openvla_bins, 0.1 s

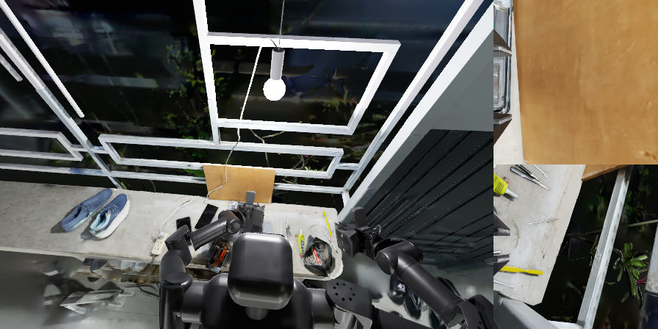R 432 285 1035, -20 -9 98, 96 -22 17, 17. L 30 240 1301, 12 -16 98, 99 12 -11, 57. Camera 1199, 0 -62 -79

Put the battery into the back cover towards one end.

128 128 128 128 128 128 42 127 123 119 128 129 129 142
